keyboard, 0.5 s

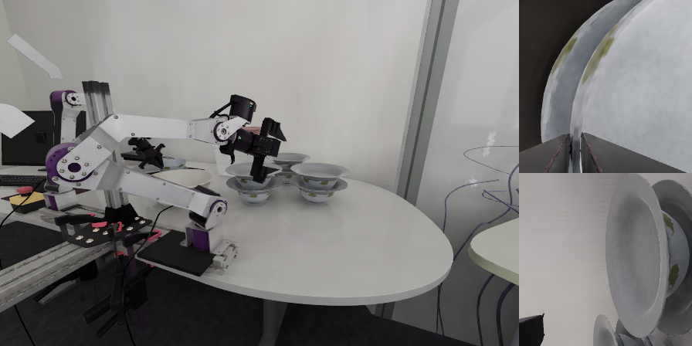R 61 117 636, 68 35 64, -25 94 -24, 89. L -513 263 1074, 26 84 49, 38 -55 74, 5. Camera 348, 0 27 96, 100 0 0

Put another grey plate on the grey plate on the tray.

L> f2 w1 z23
